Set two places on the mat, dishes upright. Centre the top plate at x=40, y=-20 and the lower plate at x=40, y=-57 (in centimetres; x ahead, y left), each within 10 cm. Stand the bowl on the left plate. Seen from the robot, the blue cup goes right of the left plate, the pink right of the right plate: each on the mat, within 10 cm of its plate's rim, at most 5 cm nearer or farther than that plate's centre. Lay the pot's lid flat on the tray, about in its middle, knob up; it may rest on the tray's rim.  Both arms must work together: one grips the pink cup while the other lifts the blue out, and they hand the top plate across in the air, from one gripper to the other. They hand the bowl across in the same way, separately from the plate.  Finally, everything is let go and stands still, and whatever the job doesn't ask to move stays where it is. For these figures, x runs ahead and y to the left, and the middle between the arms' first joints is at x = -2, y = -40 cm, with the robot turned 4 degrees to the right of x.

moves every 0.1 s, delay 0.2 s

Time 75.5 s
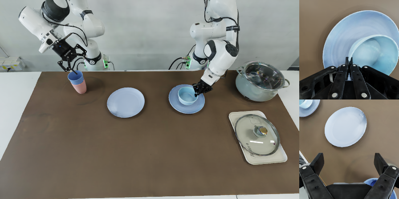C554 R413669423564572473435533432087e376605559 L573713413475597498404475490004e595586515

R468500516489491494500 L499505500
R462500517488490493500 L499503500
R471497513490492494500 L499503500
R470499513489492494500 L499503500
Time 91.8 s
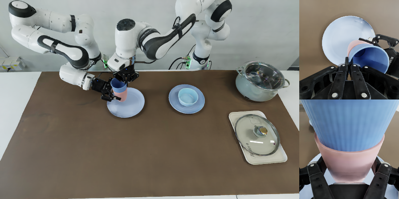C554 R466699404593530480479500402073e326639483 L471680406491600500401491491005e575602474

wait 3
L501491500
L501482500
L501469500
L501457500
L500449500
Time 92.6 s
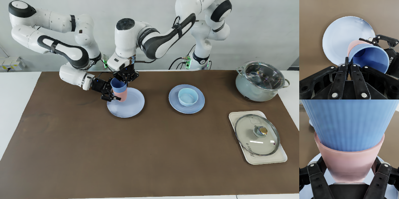C554 R466699404593530480479500402073e326639483 L471679406492600499401492490005e575602474

L500445501
L500449502
L500456503
L500470503
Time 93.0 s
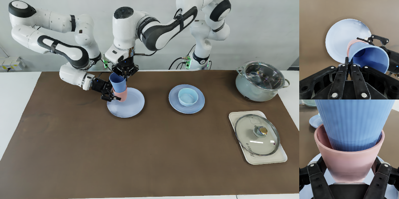C554 R466699404593530480479500402073e326639483 L471666405492600499401492490005e574602475

L500482503
L500490503
L500494503
L500494503
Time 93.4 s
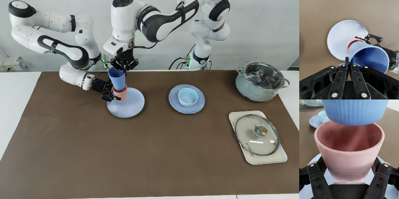C554 R466699404593530480479500402073e326639483 L471659405492600498401492489005e574602475

L499495503
L498496502
L498498502
L498499502
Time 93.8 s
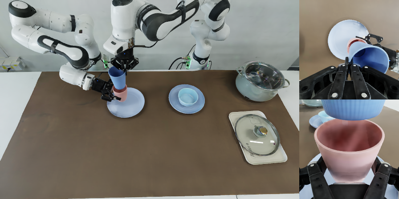C554 R466699404593530480479500402073e326639483 L471658406493600498401493489005e574602475

L498500501
L498500501
L498500501
L498500501
L498500501
L498500501
L498500501
L498500502
L498500502
hold
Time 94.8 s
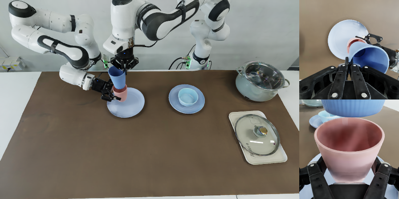C554 R466699404593530480479500402073e326639483 L471658406492600499401492489005e574602475

hold
hold
hold
hold
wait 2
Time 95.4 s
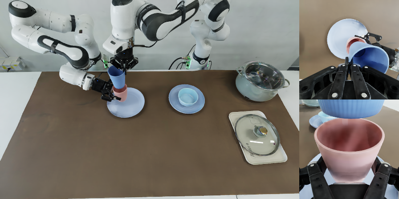C554 R466699404593530480479500402073e326639483 L471658406492600500401492490005e573602475

hold
R494494500 L512500500
R489488499 L523500501
R479485497 L538501501
R470486496 L551503502
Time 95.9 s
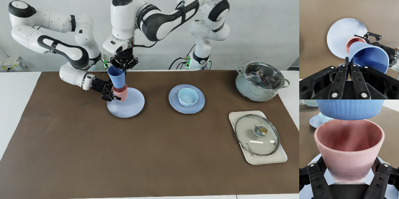C554 R466698404594530481480500402073e326639485 L471658406491600501401491491005e575601476

R463489496501501503490 L559504504497499499495
R459496497502501504490 L562510506496498498495
R458500498502500505490 L563517507495498498495
R458503498502500506490 L563523508495498497495
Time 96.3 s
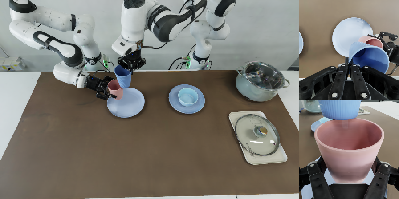C554 R458692403594526479479500402073e324636493 L482657405489599504401490491005e580597481

R468507498502500506490 L550521507495498498495
R468509498502500506490 L549525506495498498495
R468510498502499506490 L548528506495498498495
R463511497502499506490 L551532505495498498495
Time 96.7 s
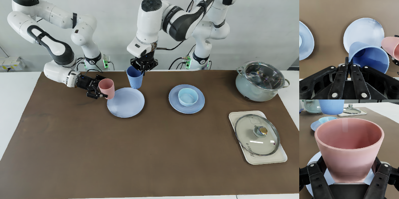C554 R448690402594526478478499403073e324632503 L495660406490599504401490492005e585591490

R468511498503499506490 L545528505496497498495
R466516498503499505490 L545530505496497498495
R465519499503499505490 L545533505496498498495
R461522498503499505490 L548537505495498499495
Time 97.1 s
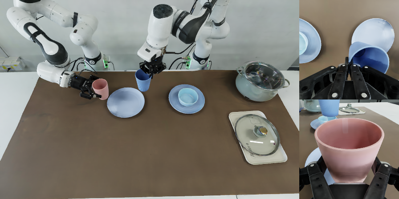C554 R440689401594526478478498402073e325630509 L505667407490599503401491491005e588589497

R468519498503499505490 L541532505496498499495
R473526499503499505490 L540536506496498499495
R479534500502499505490 L538539506496498498495
R481542501502499505490 L538545506496498498495
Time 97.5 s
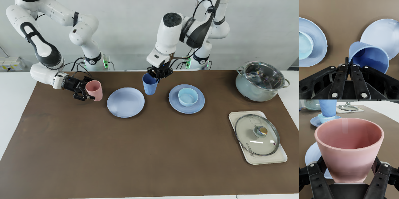C554 R431692399594526478478500403073e325629512 L514675407490599503401490491005e589588501

R486536501501498505490 L532538506496498498495
R490535500501498505490 L528540506496498499495
R494532500500498505490 L524538505496498499495
R495531499500498505490 L522538505496498499495
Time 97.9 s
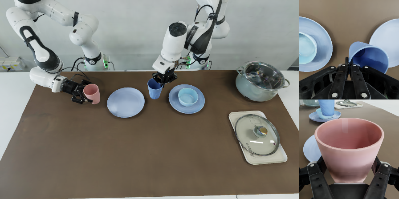C554 R428700400594527478477501403073e325630511 L520686407490600502401491491005e589587503

R495530499500498504490 L520535505497498499495
R495527498500499504490 L518531504497499499495
R495523497500499504490 L515528503497499499495
R495520497499499504490 L513525502497499499495
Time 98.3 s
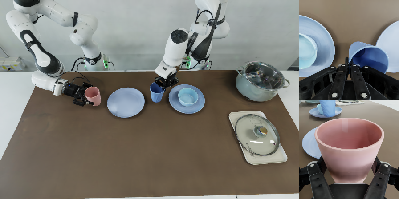C554 R428707400594528480478502402073e324632508 L523694408490600501401491491005e589587502

R495518497499500504490 L512523501
R495517497499500504490 L511522501
R495516497499500504490 L511521501
R495515497499500503490 L511521501
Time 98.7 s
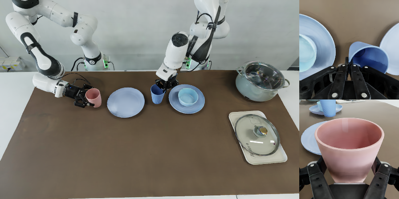C554 R428710401594528480479502402073e324632506 L523698408490599501401490490005e589588502

R495515496499500503490 L511520501498499498495
R495513496499500503490 L511517501498500498495
R495511496499500503490 L511514500497500498495
R495509496498500503490 L511512500497500498495
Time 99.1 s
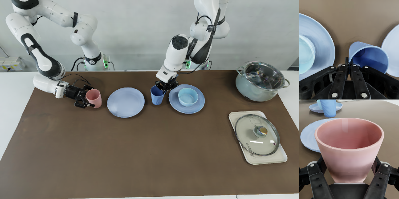C554 R427711401594529481479502402073e324633505 L523701408490599502401490490005e589588500

R495509496498500503490 L511511500497500498495
R495509496499500503490 L511511501497500498495
R496509496499501503490 L511511501497500498495
R496509496499501503490 L511511501497500498495
R496509496 L511511501497500498495
R496508497 L511511501497500498495
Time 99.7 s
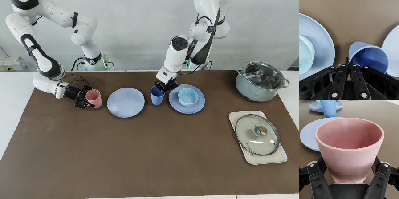C554 R427712400594529480479502402073e324633505 L523701408489599502401490490005e589588500

R496508497 L511509501497500498495
R497507498 L509506500497500498495
R497506498 L506501500
R498506498 L504498500
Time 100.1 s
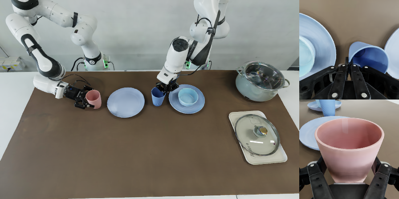C554 R427712400593530480479501402073e324633505 L525704408490599500401490490005e589588500

R498504499 L504498501
R498503499 L504498501
R498503498 L504498501
R498503498 L504498501
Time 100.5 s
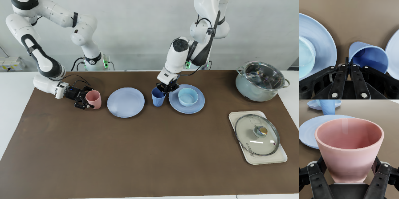C554 R427713400593530480479501402073e324633505 L525704408490599500401490490005e589588500

R498503498 L504498501
R498503498 L504498501
R498503498 L504498501
R499502499 L504498501
L502498500
hold
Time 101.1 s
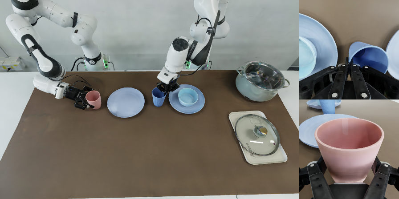C554 R426714400593531480478500402073e324633504 L526704408491600499401491491005e589588501

hold
hold
hold
R500500499500500500516 L499499500501499500517
R500500499500500500516 L499499500501499500517
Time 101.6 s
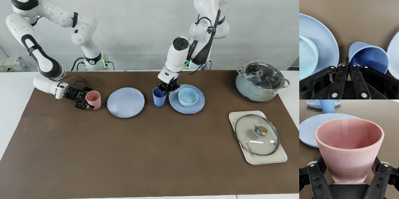C554 R426714400593531480479500402073e324633504 L526704408491600498401491491005e589588501

R500500499500500500516 L499499500501499500517
R500500499500500500512 L499499500501499500505
hold
hold
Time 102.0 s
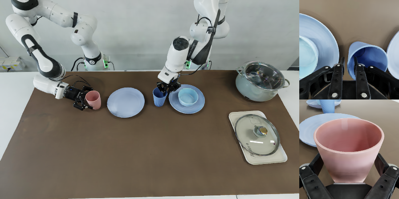C554 R426714400593531480479500402088e324633504 L526704408491600498401491491022e589588501

hold
hold
hold
hold
hold
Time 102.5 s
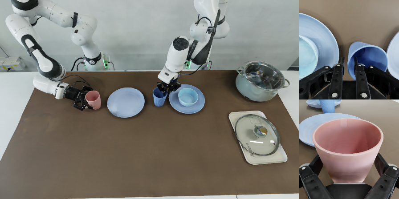C554 R426714400593531480479500402088e324633504 L526704408491600498401491490022e589588501

R491497502 L499492500
R482494504 L500485500
R469488507 L501475500500500500514
R459483512 L503466501500500500514
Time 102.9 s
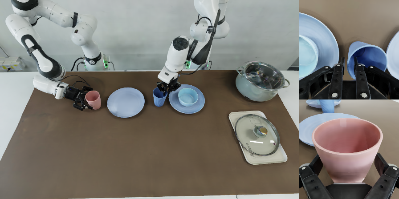C554 R425714399593531479478500402088e323633506 L526702408491600499401491490022e589588502

R457482514 L503465501500500500513
R458470516 L504460502500500501534
R462460517503498502500 L504456503500500502533
R472459516503498504500 L503460503501500503540
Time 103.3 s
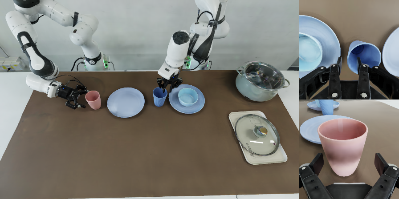C554 R414709400593527477477498403088e324632514 L527693408494600498401494490037e590587506

R480465515504498505500 L501466503501501503537
R490481514505497505500 L499479503501502503524
R497494513505497505500 L498491503501502504511
R501502511505497504500 L497498503502503504500
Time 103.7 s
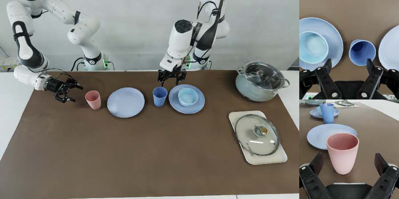C554 R406695401593527477476497403088e326629523 L529681408495600497401494488088e590586511

R502504510505498503500 L497501503502503504500
R502503510505498503500 L498501503502503504500
R502503509504498503500 L497501502502503504500
R502503509504498503500e508487499 L497501502502503504500
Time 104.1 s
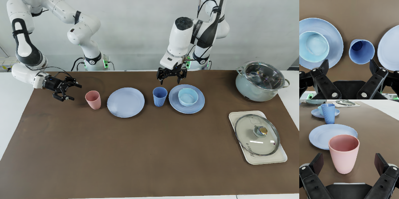C554 R406695402593528477477497403088e328627524 L529681408494600497401494488088e590586512

R502503509504498503500 L497501502502503503500
R502503509504498503500 L497501502502503503500
R502503509504498503500 L497501502502503503500
R502503509504498503500 L497501502501503504500
R502503509504498503500 L497501502501503504500
R501504508503498503500 L497501501501502503500
R500503506502499502500 L498501501501502503500
R500502505 L498501501501502503500
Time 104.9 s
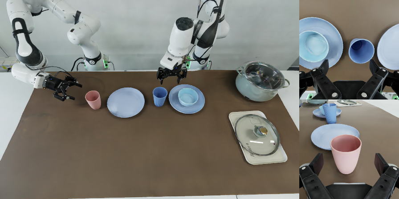C554 R406695403593529479479499402088e328626524 L529681408494600498401493488088e590586512

R500501503 L498501501501502503500
R500500503 L498501501501502502500
R500500503 L498501501501502502500
R500500503 L498501501501502502500
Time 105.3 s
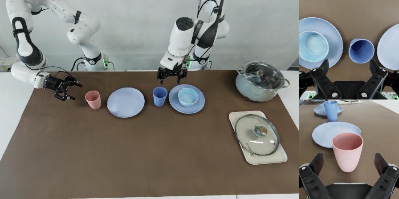C554 R406696403593531480479500402088e329624523 L529681408493600498401493488088e590586512

R500500503 L497501501501502502500
R500500503 L497501501501502502500
R500500503 L498501501501502502500
R500500502 L498501501
L497501501
L498501501
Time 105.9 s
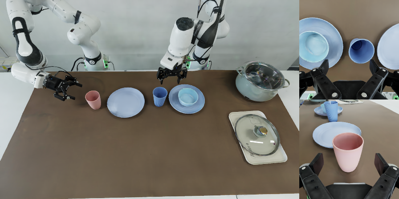C554 R406696404593531480479500402088e329624524 L529681408493600498401493489088e590586512

L498501501
L498501501
L498501501
L498501501
L498501501
L499502501
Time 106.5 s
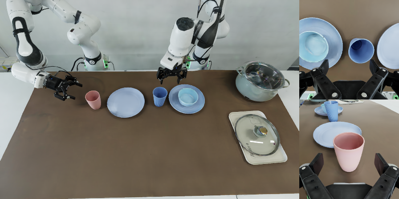C554 R406696404593531480479500402088e329624524 L528681408493600499401492490088e590586512

L499502501
L499502501
L499502501
L499502501
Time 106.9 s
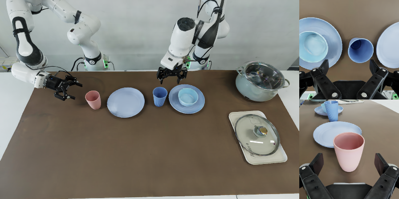C554 R406696404593531480479500402088e329624524 L528681408492600499401492490088e590586512

L499502501
L499502501
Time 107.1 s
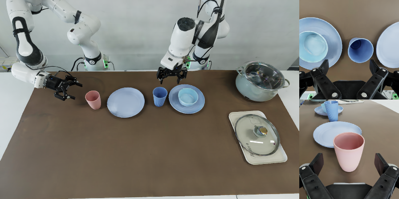C554 R406696404593531480479500402088e329624524 L528681408492600499401492490088e590586512

done
